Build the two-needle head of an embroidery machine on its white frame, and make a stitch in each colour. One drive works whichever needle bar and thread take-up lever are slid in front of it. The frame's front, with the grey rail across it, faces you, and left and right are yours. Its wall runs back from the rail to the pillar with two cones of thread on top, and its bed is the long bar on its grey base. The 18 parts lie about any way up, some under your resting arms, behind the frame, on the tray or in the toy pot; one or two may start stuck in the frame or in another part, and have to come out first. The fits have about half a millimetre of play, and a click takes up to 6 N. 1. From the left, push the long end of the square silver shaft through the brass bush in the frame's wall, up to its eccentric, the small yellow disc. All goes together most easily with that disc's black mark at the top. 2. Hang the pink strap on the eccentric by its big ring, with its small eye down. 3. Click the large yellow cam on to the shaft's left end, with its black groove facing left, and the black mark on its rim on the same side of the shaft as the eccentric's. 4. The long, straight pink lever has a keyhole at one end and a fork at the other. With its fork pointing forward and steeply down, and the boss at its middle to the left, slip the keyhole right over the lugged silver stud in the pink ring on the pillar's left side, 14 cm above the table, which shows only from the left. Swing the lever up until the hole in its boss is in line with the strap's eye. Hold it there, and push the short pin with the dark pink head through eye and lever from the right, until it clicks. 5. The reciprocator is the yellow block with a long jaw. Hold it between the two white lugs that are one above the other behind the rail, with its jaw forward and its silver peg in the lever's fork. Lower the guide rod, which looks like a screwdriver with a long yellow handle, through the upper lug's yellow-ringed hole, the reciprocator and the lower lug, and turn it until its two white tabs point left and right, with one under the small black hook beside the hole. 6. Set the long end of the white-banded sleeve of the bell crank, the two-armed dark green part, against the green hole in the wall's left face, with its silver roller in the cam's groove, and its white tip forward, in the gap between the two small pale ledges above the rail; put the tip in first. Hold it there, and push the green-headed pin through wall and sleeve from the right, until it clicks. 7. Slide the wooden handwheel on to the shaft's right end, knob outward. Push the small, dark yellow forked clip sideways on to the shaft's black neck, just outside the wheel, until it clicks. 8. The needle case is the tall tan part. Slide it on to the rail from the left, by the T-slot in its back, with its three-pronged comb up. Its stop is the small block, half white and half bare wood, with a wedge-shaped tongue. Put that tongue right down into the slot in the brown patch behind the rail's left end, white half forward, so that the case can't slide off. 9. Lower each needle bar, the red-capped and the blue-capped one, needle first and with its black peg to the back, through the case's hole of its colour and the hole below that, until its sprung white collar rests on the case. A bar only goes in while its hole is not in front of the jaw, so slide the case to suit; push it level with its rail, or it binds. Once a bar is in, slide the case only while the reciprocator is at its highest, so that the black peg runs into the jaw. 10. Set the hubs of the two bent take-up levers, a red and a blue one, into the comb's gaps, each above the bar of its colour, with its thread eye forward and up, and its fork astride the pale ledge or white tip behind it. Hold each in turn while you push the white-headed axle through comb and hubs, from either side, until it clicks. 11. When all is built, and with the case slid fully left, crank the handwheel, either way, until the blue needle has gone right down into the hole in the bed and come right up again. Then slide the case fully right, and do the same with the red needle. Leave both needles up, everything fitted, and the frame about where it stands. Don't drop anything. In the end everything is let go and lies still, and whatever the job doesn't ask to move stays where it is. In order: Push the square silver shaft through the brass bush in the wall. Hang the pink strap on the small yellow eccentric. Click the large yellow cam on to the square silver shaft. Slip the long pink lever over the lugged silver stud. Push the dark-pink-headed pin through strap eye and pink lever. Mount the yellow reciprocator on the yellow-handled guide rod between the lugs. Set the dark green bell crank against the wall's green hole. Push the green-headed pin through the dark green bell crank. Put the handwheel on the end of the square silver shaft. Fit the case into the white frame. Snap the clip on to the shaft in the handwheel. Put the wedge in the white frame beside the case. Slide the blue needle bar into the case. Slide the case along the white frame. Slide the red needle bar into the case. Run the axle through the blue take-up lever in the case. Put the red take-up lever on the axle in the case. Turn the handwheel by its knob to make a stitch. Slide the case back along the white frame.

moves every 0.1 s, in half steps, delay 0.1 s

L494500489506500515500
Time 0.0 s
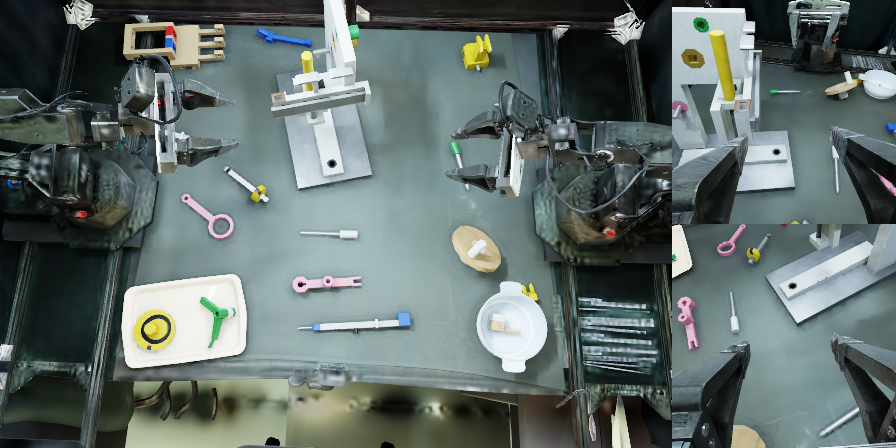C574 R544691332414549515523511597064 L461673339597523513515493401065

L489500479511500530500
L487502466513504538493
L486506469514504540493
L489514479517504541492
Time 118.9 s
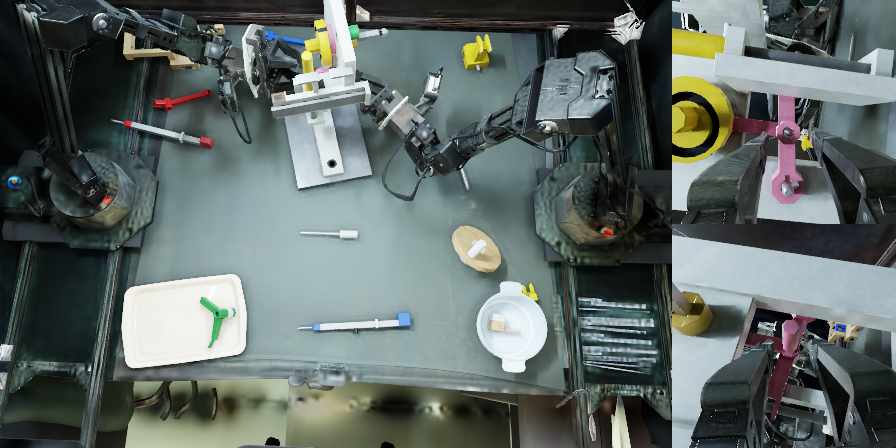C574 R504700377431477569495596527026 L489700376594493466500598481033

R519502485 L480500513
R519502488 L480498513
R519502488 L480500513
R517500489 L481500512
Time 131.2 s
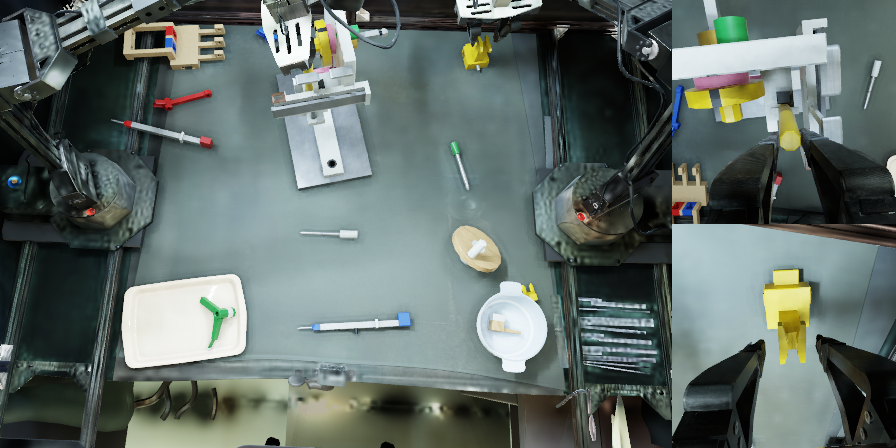C574 R573721405499600503599500514040 L489667362526596504514500401016

R505516493496500500461
R505512493496500500461
R505512493497500499475
R504512491497500499479
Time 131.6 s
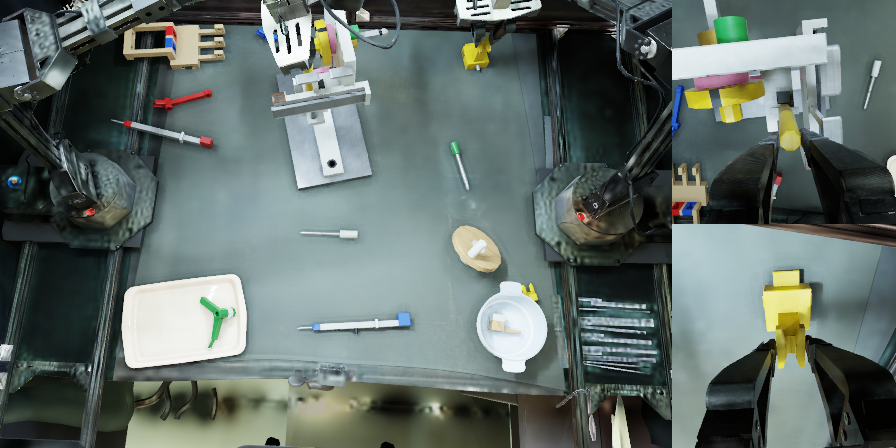C574 R573721405499600503599501513022 L489667362526596504514500401016

R505512493497500499479
R505510493497500499479
R503510494
R503510494
R503510494
R504510491
R504510491
R503510494
R503510494
R503508494
R503510494
R503510494
R503510494
R502508492
R503510494
R503488494 L500492500
R502468492 L501486497
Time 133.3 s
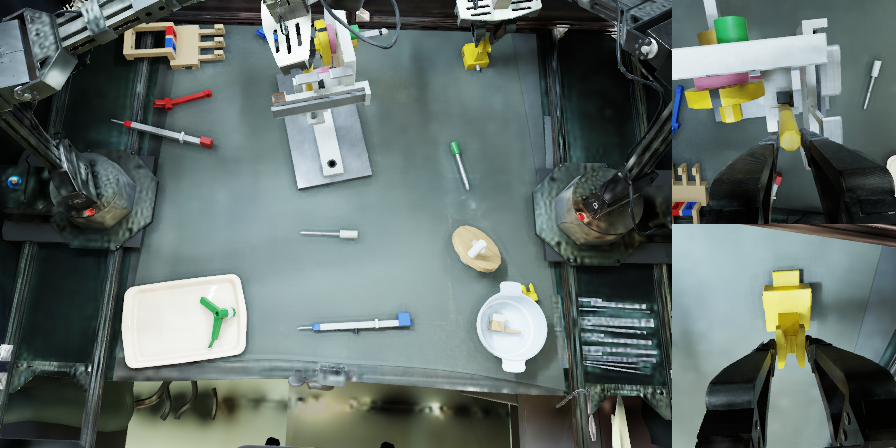C574 R573722405498600503599501513022 L489667362526596503514500401016

R497452477496494493490 L502480499
R488438468499486489490 L503474501
R476438450501478486490 L503464501
R468446435501474481490 L502458499
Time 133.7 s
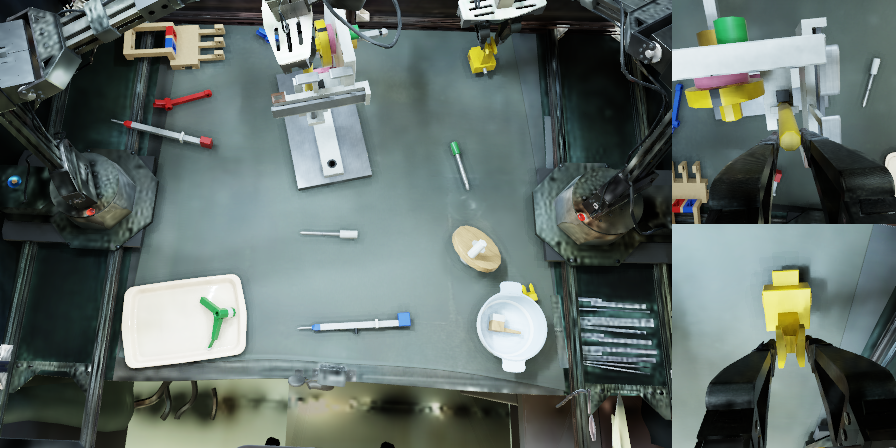C574 R574717400504600498598496517022 L489666362524597503513499401016

R472456443502478483490 L503460501
R475464436500476482490 L507466501
R479470430498476479490 L508466502
R482474440500480482490 L510472502
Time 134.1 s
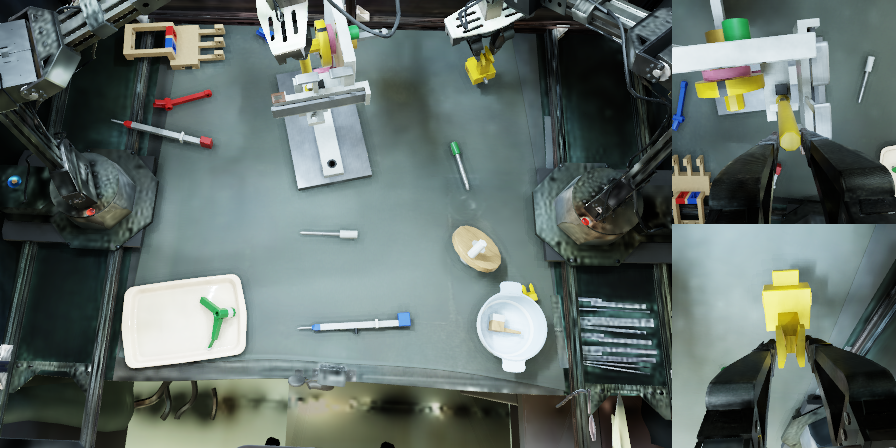C574 R569710388518598498593484533022 L488659362525597503513500401016

R481478435500478479490 L511472503
R485476429499474478490 L513468502
R487480441500478482490 L513474502
R485480438503476480490 L511472503
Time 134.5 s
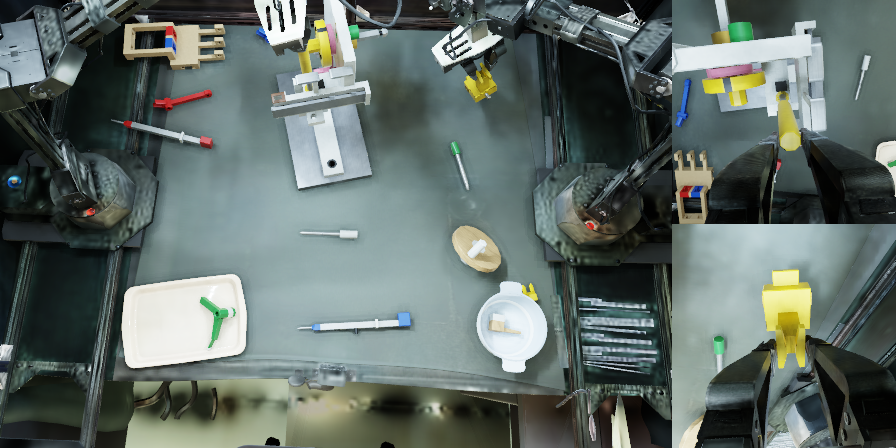C574 R566708377530596500585474546022 L487655362524597503513500401016

R489480433503476476490 L513468502
R487478421505470470490 L513462502
R487478421506466469490 L513460502
R490480426509466470490 L513464502
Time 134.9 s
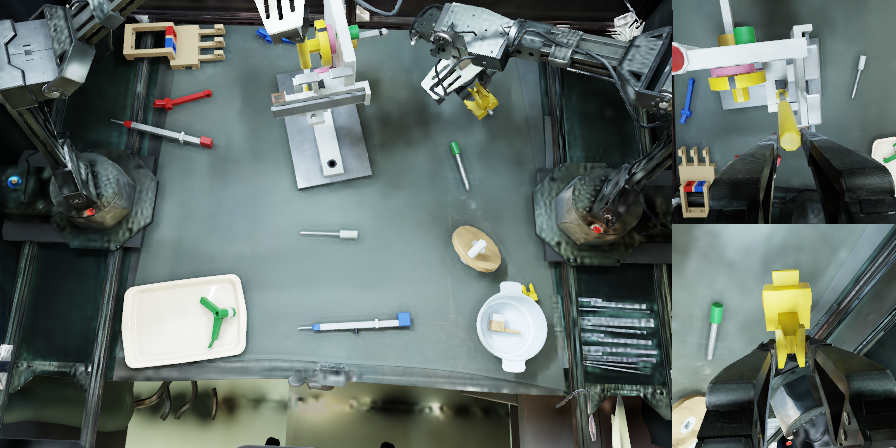C574 R564706367542591506573462557022 L488650362524597503513500401016

R490480430511468469490 L513470502
R493482436514468470490 L511472503
R495486439514468470490 L511472503
R492488443516468471490 L511482503
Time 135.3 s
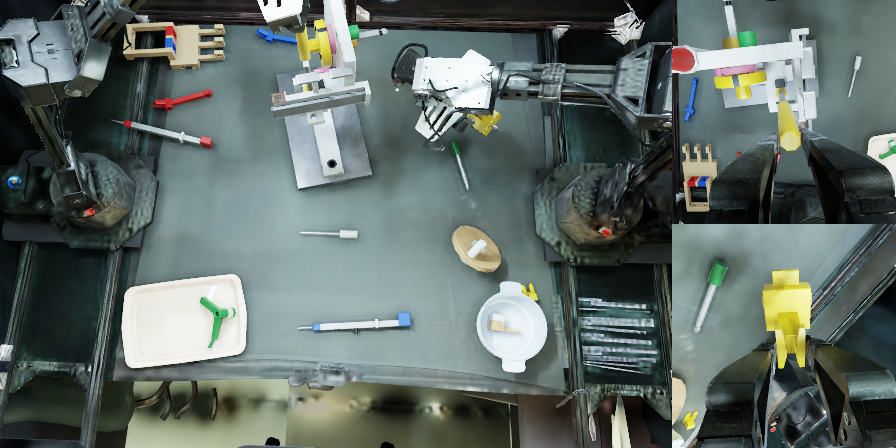C574 R562703355553582521554448567022 L488644362524597503513500401016

R492488446519468472490 L509494504
R489486449523468474490 L511500503
R487486450525466475490 L511500503
R485486454527466479490 L511500503
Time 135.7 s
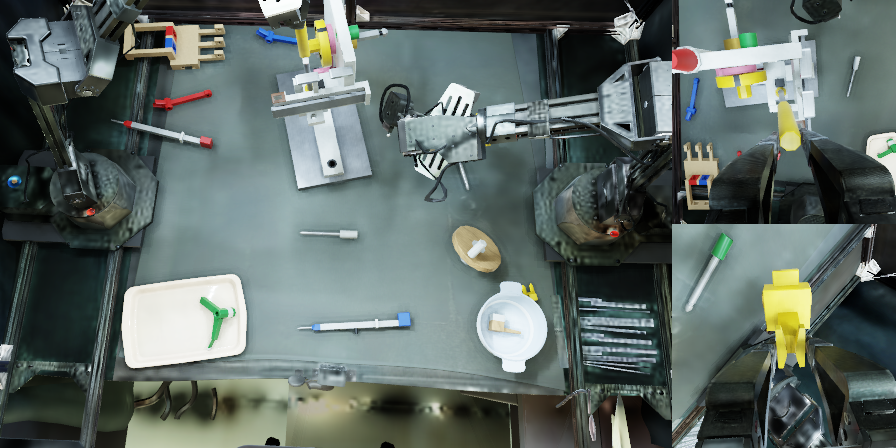C574 R559701344559569543529433569022 L488643362524597503513500401016

R481486456528466481490 L511500503
R478486458530466484490 L508500502
R472486460533466485490 L506500503
R466486461534466491490 L504500503
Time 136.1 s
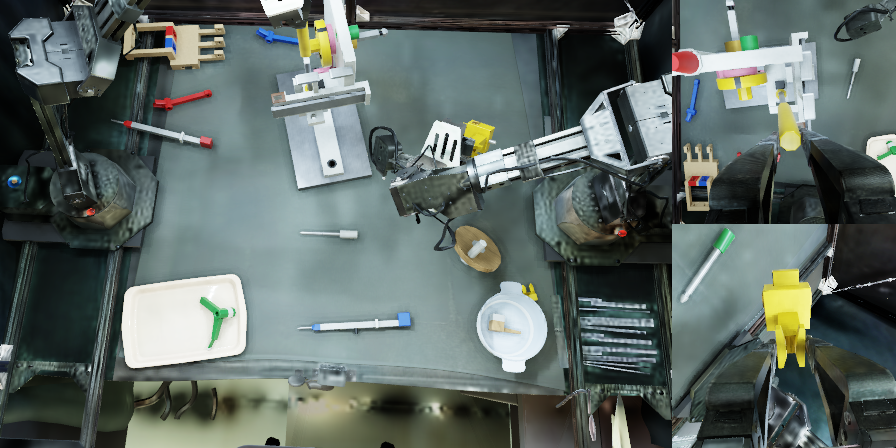C574 R556699337554555564508421561022 L489643362525597503514500401016

R459488461533466494490
R452488460533466498490
R445488461532466501490
R438492465532466506490
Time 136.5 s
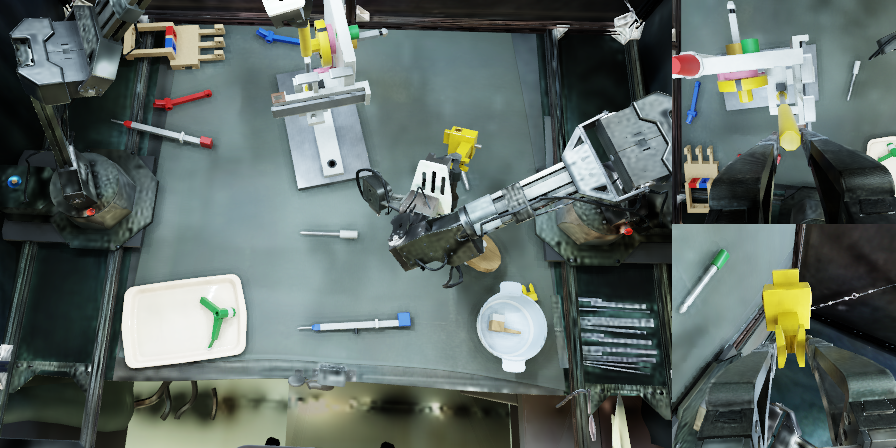C574 R548698331541540582494412547022 L489643362526597503514500401016

R434494465532464508490
R423496470531464511490
R417496472529464512490
R441496482519476510490
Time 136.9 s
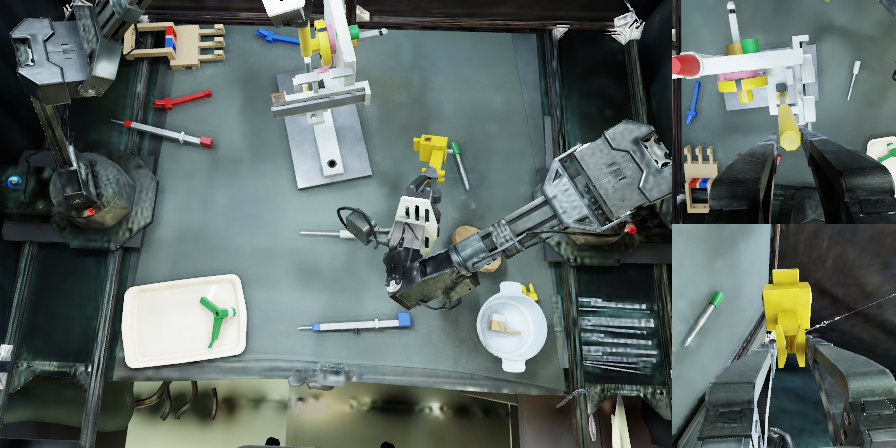C574 R536699326521527594489405530022 L489643362526597503514500401016

R440496489517478511490
R427498491519474515490
R429498490517476516490
R426498496516476514490
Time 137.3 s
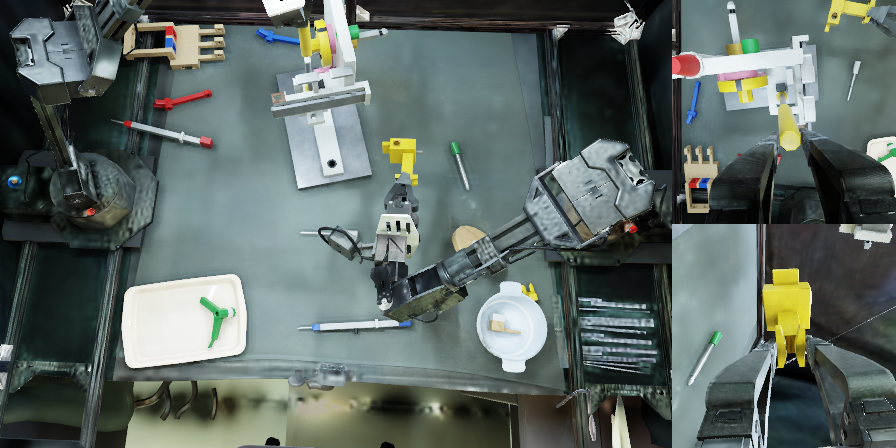C574 R525700326507519598490403520022 L489643362526597503514500401016

R419498505516476514490
R413498512516476514490
R415498523514478513490
R417496531514482513490
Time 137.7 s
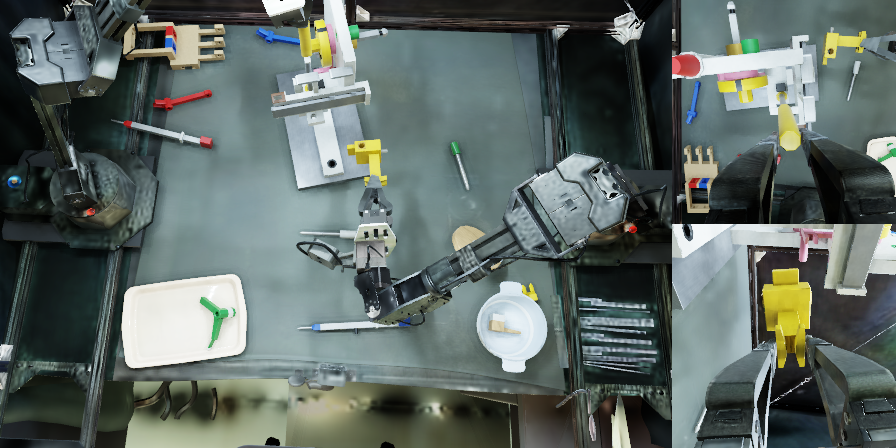C574 R513702326494513599492401512022 L489643362526597503514500401016

R424494531511484512490
R442490524510488511490
R454488520509490509490
R460488519508492507490
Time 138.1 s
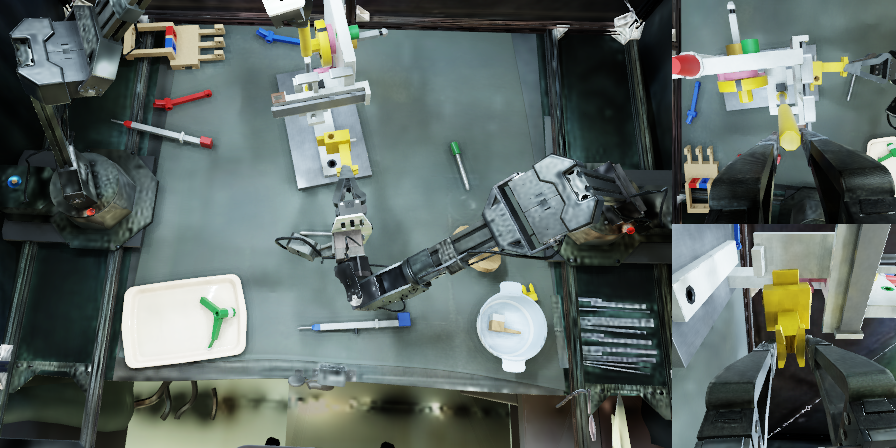C574 R502704332485507599495400507022 L489643362526597503514500401016

R465486519506492506490
R471484518506494506490
R475484513504496507490
R478486509504496507490
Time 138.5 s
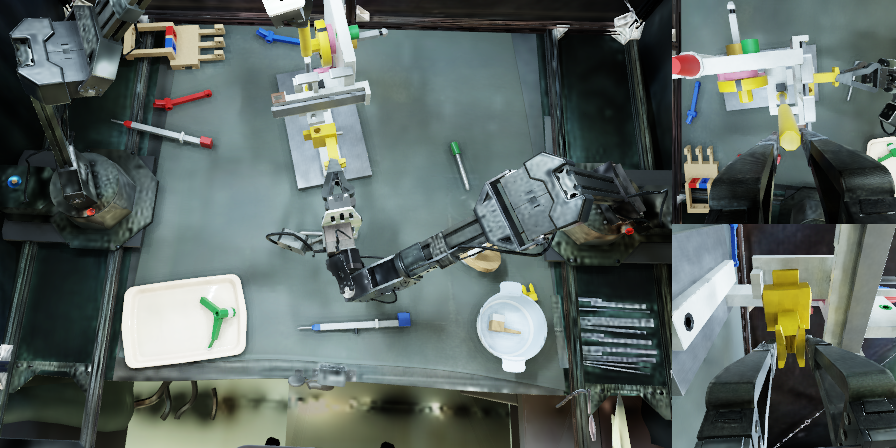C574 R497704335482505598496400504022 L489643362526597503514500401016

R480484509506496506490
R481484508506496506490
R481484508504496507490
R485484506504498507490
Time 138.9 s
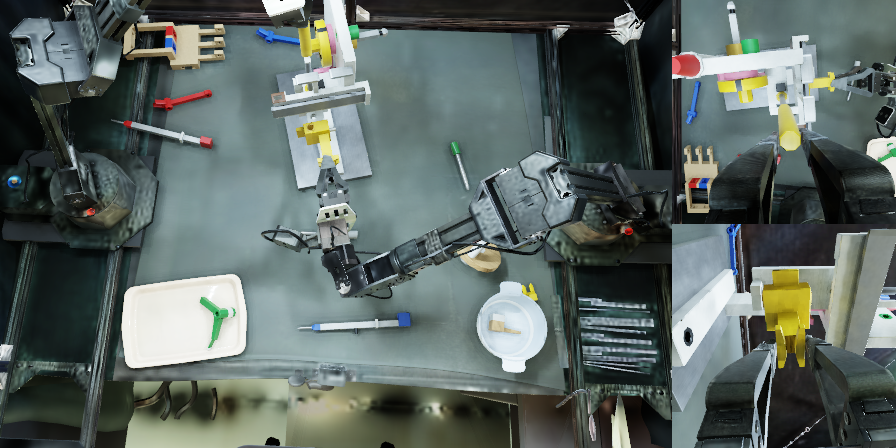C574 R494705337479504598496400503022 L489643362526597503514500401016

R490482503504498507490
R494482501503500505490
R495482498503498505490
R495484498503500505490
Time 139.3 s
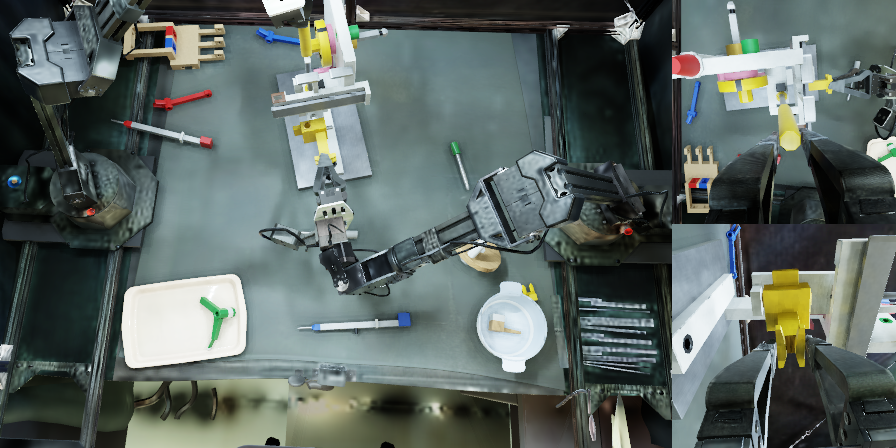C574 R493705338479503598497400503022 L489643362526597503514500401016

R495484498503500505490
R497484499
R500490500
R500494500
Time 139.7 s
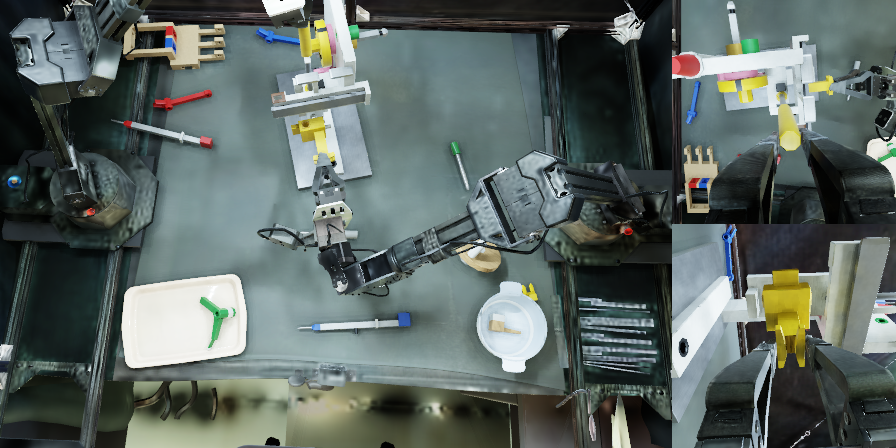C574 R493703337479502598498400502022 L489643362526597503514500401016

R500494500
R500494500
R500496500
hold
R500494500
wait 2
R498494513
R497490524
R496486536499500503490
R496484539
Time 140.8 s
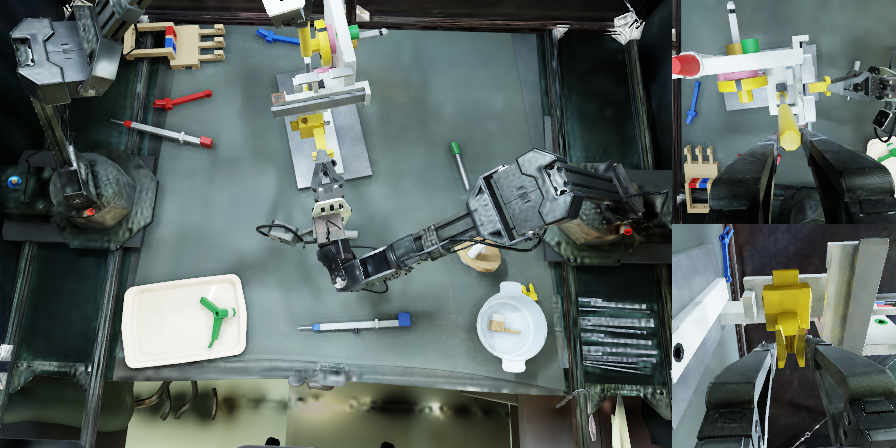C574 R492702340479502598499400502022 L489643362526597503514500401016

R500490525
R504488520
R505482518
R508480516
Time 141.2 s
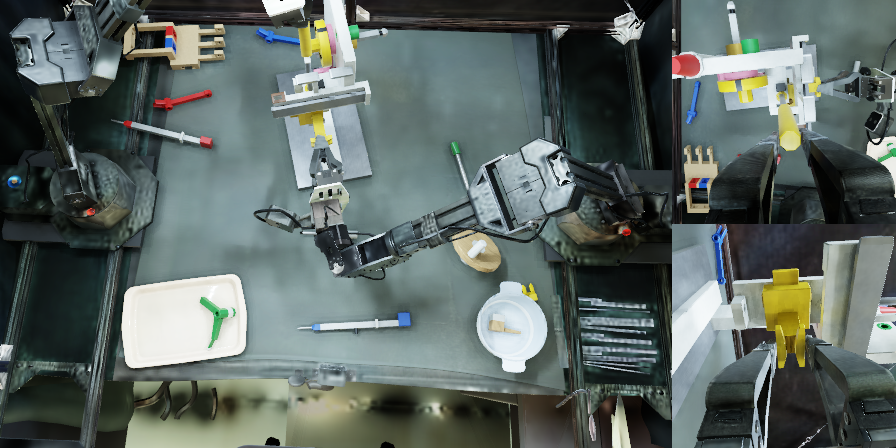C574 R492700345479502598501400502022 L489643362526597503514500401016

R515486515
R518492509
R519496506
R516500505
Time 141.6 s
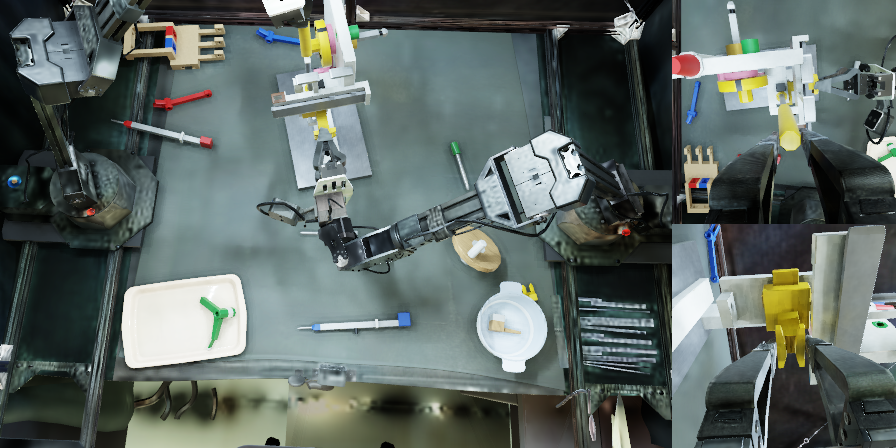C574 R494698347479502598500400502022 L489643362526597503514500401016

R510502502
R506500499
R504500500
R505502502
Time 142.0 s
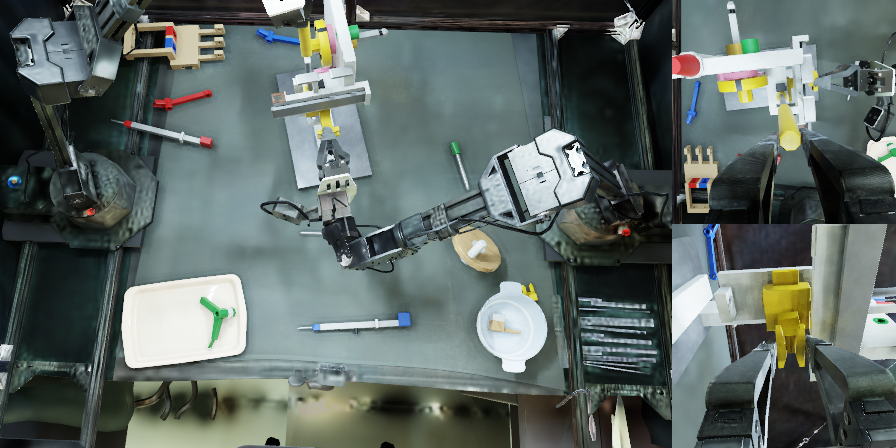C574 R495698347479502598500400502022 L489643362526597503514500401016

R503500501
R503500501
hold
hold
hold
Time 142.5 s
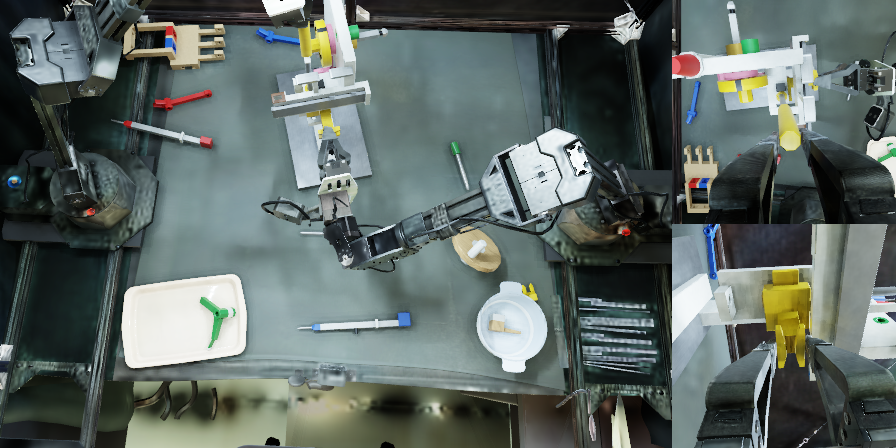C574 R495698347479502598500400502022 L489643362526597503514500401016

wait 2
R499500503
R499500507
R500500509501500502490
R501500511
R499500512
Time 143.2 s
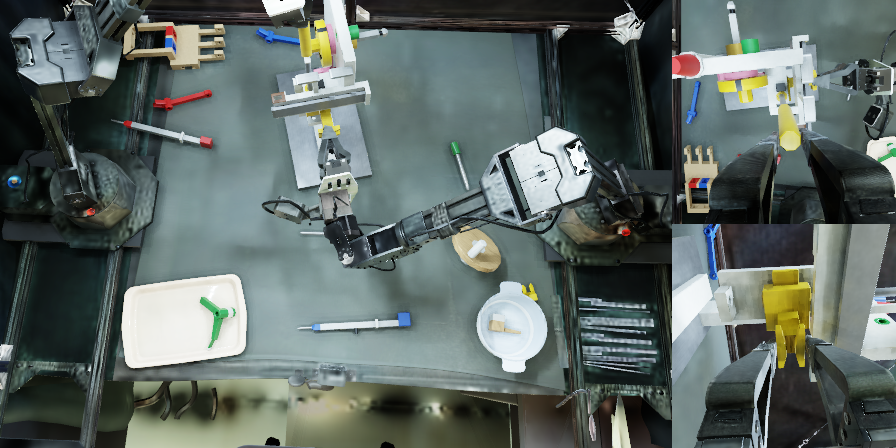C574 R495698348479501598500400502022 L489643362526597503514500401016

R498502510
R499500507
R500502504
hold
